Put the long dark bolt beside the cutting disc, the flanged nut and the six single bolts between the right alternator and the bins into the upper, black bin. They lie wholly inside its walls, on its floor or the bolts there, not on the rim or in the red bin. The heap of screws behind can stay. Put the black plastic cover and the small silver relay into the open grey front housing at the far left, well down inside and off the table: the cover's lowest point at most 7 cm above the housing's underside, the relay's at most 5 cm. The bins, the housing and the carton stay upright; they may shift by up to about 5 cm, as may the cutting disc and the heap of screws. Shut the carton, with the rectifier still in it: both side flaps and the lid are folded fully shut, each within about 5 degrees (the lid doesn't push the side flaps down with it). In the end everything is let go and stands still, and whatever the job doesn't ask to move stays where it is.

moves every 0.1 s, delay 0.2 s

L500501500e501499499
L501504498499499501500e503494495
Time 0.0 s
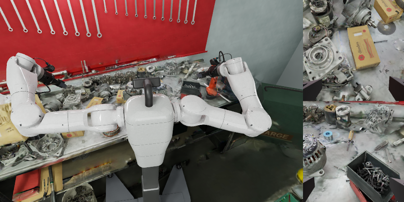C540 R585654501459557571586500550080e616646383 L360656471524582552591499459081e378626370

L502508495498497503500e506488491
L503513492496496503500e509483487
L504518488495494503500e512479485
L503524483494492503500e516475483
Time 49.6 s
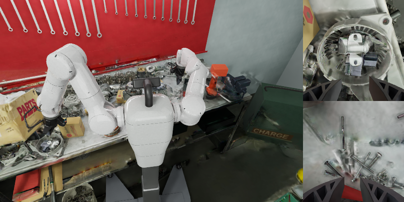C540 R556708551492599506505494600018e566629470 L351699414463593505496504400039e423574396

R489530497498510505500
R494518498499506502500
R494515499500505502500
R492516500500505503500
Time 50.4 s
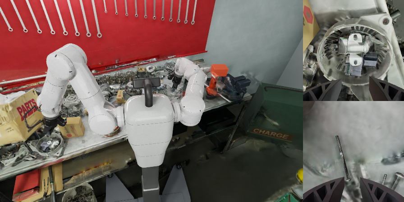C540 R549726550483598506526498597018e565639471 L351699414463593505496504400039e423574396

R498511498499503501500
R497508499500503500500
R498506500
R498506499500501501500
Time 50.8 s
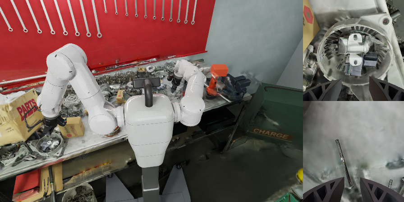C540 R547729550482598506530499595018e565641472 L351699414463593505496504400039e423574396

R498506499500502501500
R499506499
R500506499
R500504499
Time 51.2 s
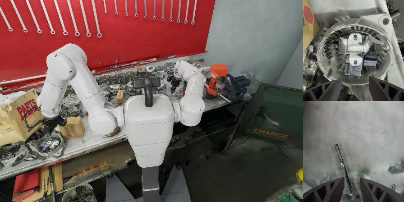C540 R546731550481598507532500595018e565642472 L351699414463593505496504400039e423574396

hold
hold
hold
hold
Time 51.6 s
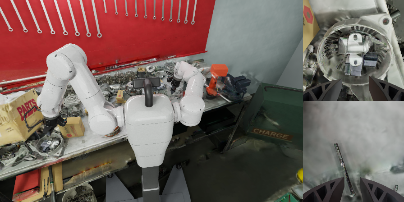C540 R546732550481598507532500595018e565643472 L351699414463593505496504400039e423574396

hold
hold
hold
R499504500500501500500
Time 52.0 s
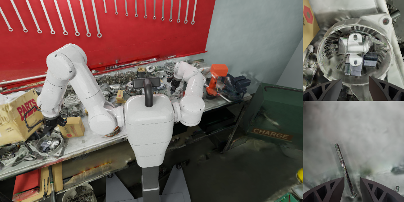C540 R546732550481598507532500595018e564643472 L351699414463593505496504400039e423574396

R497509500
R496512499
R496511499
R497509500500501501500
R498507500
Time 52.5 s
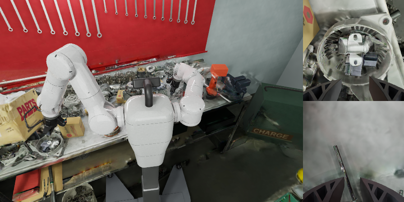C540 R545735550481598507533500594018e564644472 L351699414463593505496504400039e423574396

R499506500
R498504500
R498505500
R499506500
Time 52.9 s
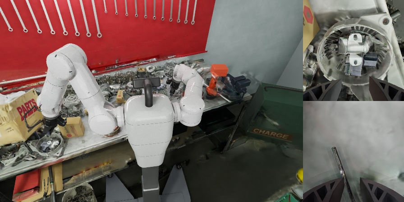C540 R545738550480598507534500594018e563646472 L351699414463593505496504400039e423574396

R499505499
R499503500500500500490
R499502500500500500490
R499502499499500500488
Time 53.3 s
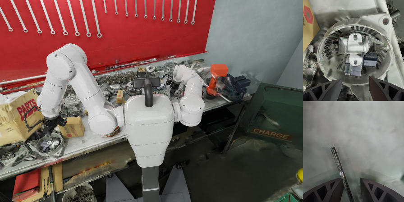C540 R545739550481598507534500594015e562648472 L351699414463593505496504400039e423574396

R499502499499500500493
R499502499500500500495
R499501499500500500495
R500501498499500500495
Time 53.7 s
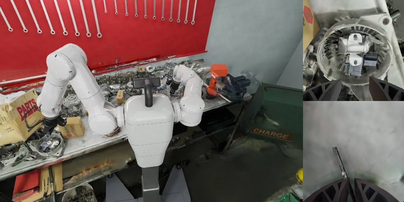C540 R545739550481598507534500594006e562648472 L351699414463593505496504400039e423574396

hold
hold
hold
R502490501
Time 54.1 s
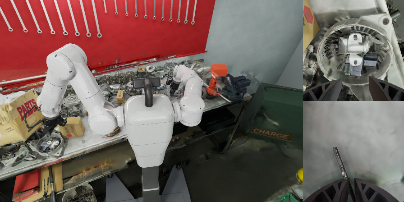C540 R545739550480598507534500594006e562648472 L351699414463593505496504400039e423574396

R505478502501500499495
R509459506503500499495
R513448507503501499495
R516444507503501498495
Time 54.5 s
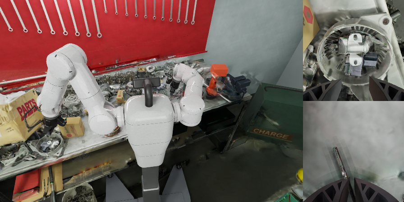C540 R546734550481598507534500594006e564644472 L351699414463593505496504400039e423574396

R517445506503501498495
R520446505503501499495
R524447504503501499495
R528456502503501499495
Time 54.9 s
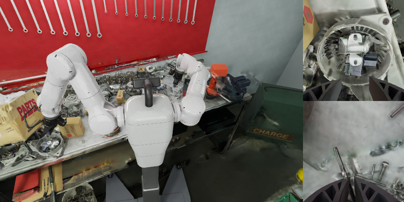C540 R552713551484598510535496594006e569631469 L351699414463593505496504400039e423574396

R530464500
R532477497
R533485498502501499495
R534496497
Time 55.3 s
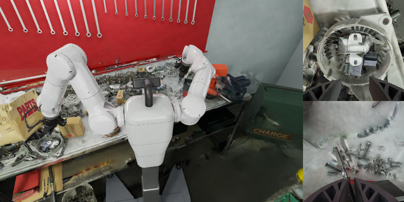C540 R563698551485598512535494593006e574624466 L351699414463593505496504400039e423574396

R532501496
R532508497501502499495
R531512498502503498495
R526516499502502497495
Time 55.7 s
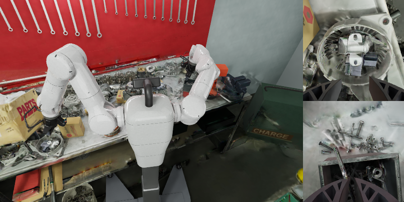C540 R574697550486598514535492593006e579623463 L351699414463593505496504400039e423574396

R520515499
R515513499501501499495
R510506501
R507505500
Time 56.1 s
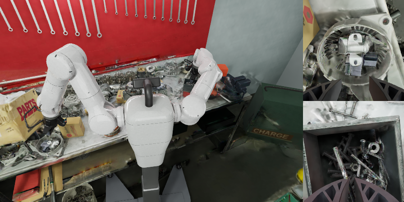C540 R585704549490598516537489592006e582626462 L351699414463593505496504400039e423574396

R507506501500500499495
R508506502
R507504502501501499495
R505503502
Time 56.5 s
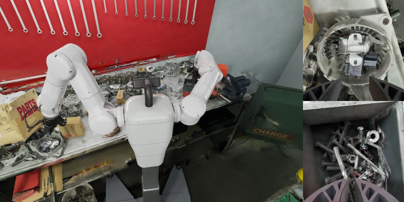C540 R587706549491598516538488592005e583628462 L351699414463593505496504400039e423574396

R504502501
R505502501
R505502501501501499495
R504502501
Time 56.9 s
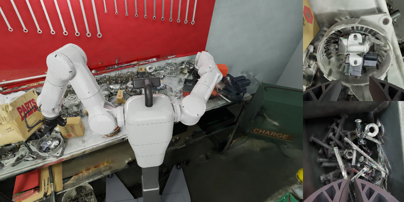C540 R589709549492598517538488592005e583629462 L351699414463593505496504400039e423574396

R503500500
R502499501
R502498501
R502498501
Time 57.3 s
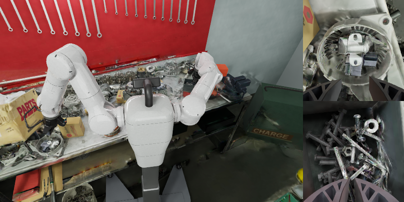C540 R590710549493598517538487591005e583629462 L351699414463593505496504400039e423574396

R502498501
R501498501
R501498501
R501498501
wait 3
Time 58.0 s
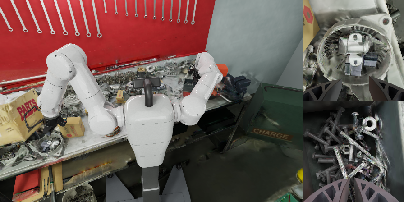C540 R591710549493598518539487591005e583629462 L351699414463593505496504400039e423574396

R499499500500500500515
R499499500500500500515
R491494502500500500511
R483489505500501499500
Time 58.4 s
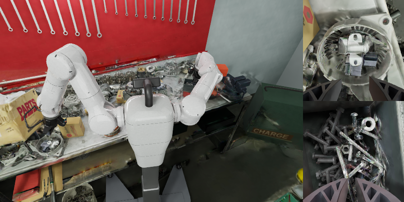C540 R591709550493598518539486591013e583629462 L351699414463593505496504400039e423574396

R474484508501501499500
R470482508501501499500
R470483509501502499500
R469484509501502499500
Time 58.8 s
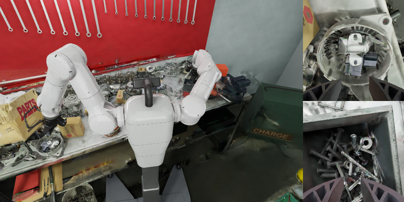C540 R586706551494598518540486590019e581627463 L351699414463593505496504400039e423574396

R468488510501502498500
R467490510502502498500
R468498510502502498500
R469506510502502498500
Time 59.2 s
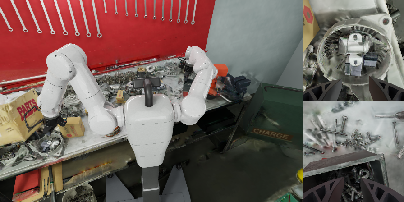C540 R572699555497598520544483588019e575624465 L351699414463593505496504400039e423574396

R474519509501502498500
R480526507501502498500
R486531505503504499500
R488532504504505501500
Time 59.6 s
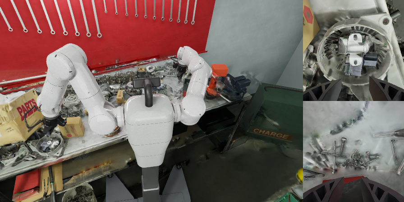C540 R562703559501597523547479586019e569626468 L351699414463593505496504400039e423574396

R491534502504505502500
R493534502504506501500
R494532501504506501500
R494528500503504502500
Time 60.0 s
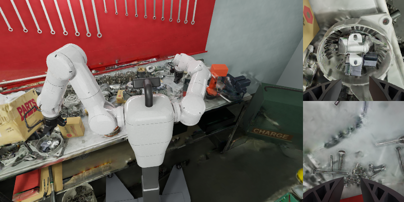C540 R558713562503596529552474581019e569631469 L351699414463593505496504400039e423574396

R496522499502503502500
R498513499
R498511499
R499511501501502500500
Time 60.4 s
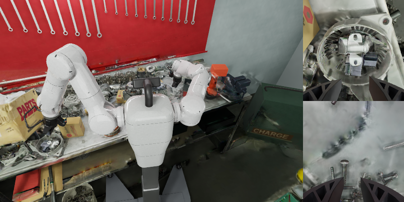C540 R556725563503594534558471576019e570637470 L351699414463593505496504400039e423574396

R498511501
R497509499
R498508500501501500500
R498507501
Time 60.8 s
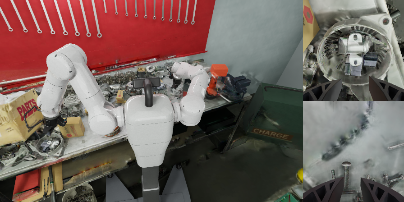C540 R556728563504594535560470574019e570639470 L351699414463593505496504400039e423574396

R498507499
R499507499500501501500
R498506500
R499504500
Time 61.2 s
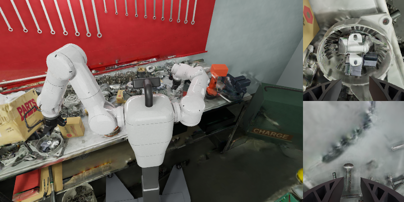C540 R556731563504593536560469574019e570640470 L351699414463593505496504400039e423574396

hold
hold
R498501499
R498501499
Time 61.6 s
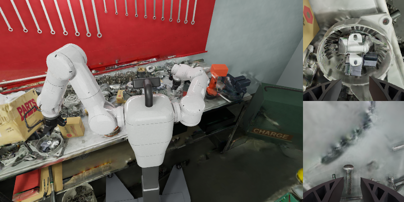C540 R556732564504593536561469573019e570641470 L351699414463593505496504400039e423574396

R498501499
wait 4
R501511505
R502522510501499500500
R503519506
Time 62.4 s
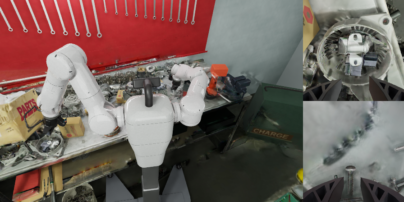C540 R556733564503593536561470573019e569642470 L351699414463593505496504400039e423574396

R503510502
R502504502500500499490
R501504500500500499490
R501504499500500500486
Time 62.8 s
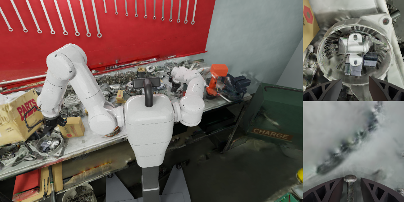C540 R556739566503593537561469573017e566647471 L351699414463593505496504400039e423574396

R501503499500500500491
R502502498499500500494
R502502498499500500494
R500492499499498499494
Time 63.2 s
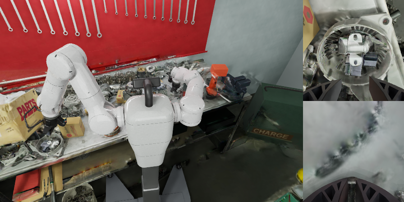C540 R556739566503593537561469573007e565647471 L351699414463593505496504400039e423574396

R498481500498495498494
R499466500497489497494
R501458499497485496494
R502455497497484495494
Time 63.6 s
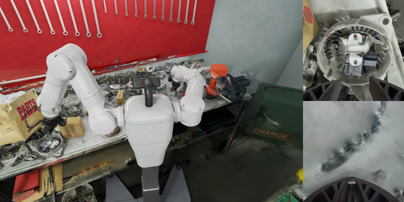C540 R555735565503594534555470578007e565644471 L351699414463593505496504400039e423574396

R503456496496483494494
R504458496496483495494
R504460496497484495494
R507464496497484494494
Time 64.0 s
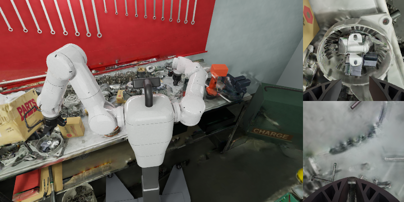C540 R555718563501596528532473591007e566633471 L351699414463593505496504400039e423574396

R507468495496483495494
R516468493495485495494
R524465491495486495494
R529475491496488496494
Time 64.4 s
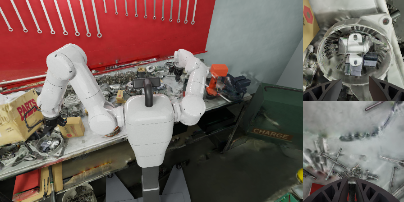C540 R557705560501598522507478597007e565626469 L351699414463593505496504400039e423574396

R532486491496489496494
R532500489495489496494
R530506491496490496494
R526513491495491495494
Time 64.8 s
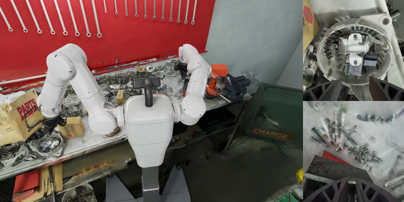C540 R568698555504599515486486598007e568623468 L351699414463593505496504400039e423574396

R521515492495492495494
R516513495497493495494
R510506498498496497494
R508506498498497498494
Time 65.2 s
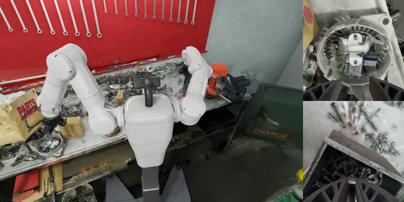C540 R576703552507599509473493596007e569626468 L351699414463593505496504400039e423574396

R508506498499497498494
R507506498499497498494
R506505498
R506504499499498499494
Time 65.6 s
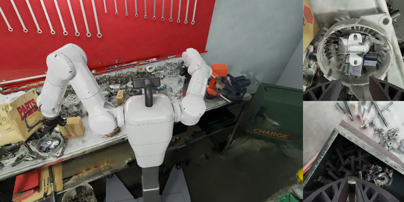C540 R579706551511599507466497594007e569628468 L351699414463593505496504400039e423574396

R506503499
R506503499499499498494
R506503499499498498494
R505503499
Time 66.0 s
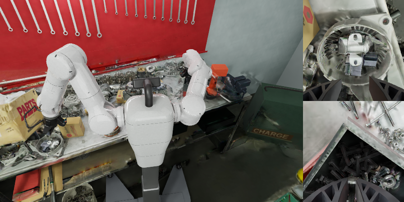C540 R581708550512599506464499593007e570629469 L351699414463593505496504400039e423574396

R503501500
R502500500
R502499500
R502499500
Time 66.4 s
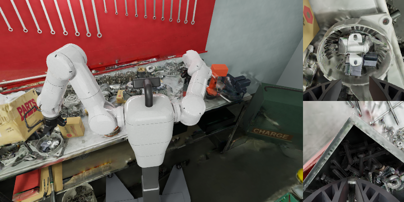C540 R582710550513599506462500593007e569629469 L351699414463593505496504400039e423574396

R502499500
R502499500
R502499500
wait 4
R500499500500500500514
R500499500500500500511
R494489498502496499508
R489479495503492498500
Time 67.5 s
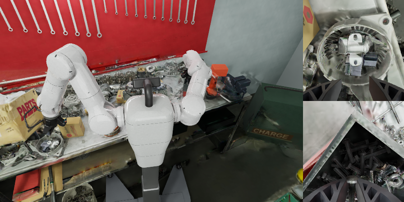C540 R582710550513599506462500593009e570629469 L351699414463593505496504400039e423574396

R480473490505489497500
R477474485506487496500
R474484480505489495500
R475494478504492495500
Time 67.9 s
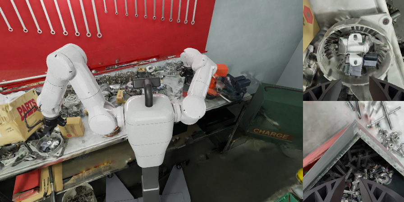C540 R577701548516598514451496587016e574617463 L351699414463593505496504400039e423574396

R476506475503493495500
R478511476504494495500
R481521481504494495500
R484527487504494495500
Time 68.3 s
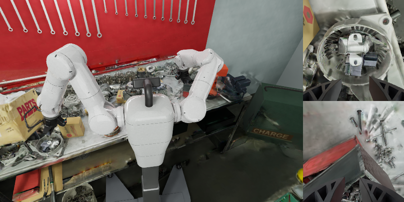C540 R568699540522595523442494581016e576607456 L351699414463593505496504400039e423574396

R490532493503493495500
R493534498503492496500
R497534503504493497500
R499534505504493497500
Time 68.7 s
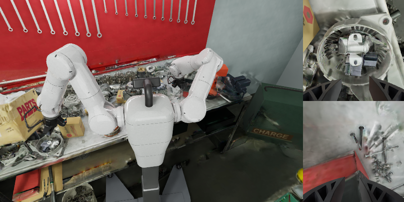C540 R563709537525591532434492575016e575607457 L351699414463593505496504400039e423574396

R501531506503494498500
R501526506502495498500
R502520507502497498500
R500512504
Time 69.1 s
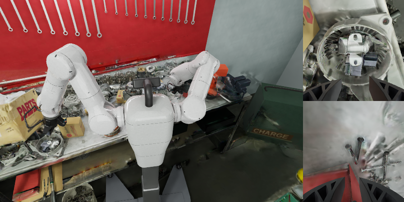C540 R562721539525589539427491568016e574612461 L351699414463593505496504400039e423574396

R501509504501499500500
R500509505502498500500
R501510503
R501509503500499499500
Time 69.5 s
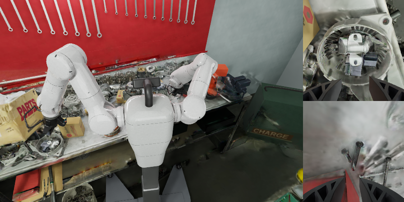C540 R562726541525587542425490565016e573616463 L351699414463593505496504400039e423574396

R501507504
R500506502501498499500
R500505502
R500506501
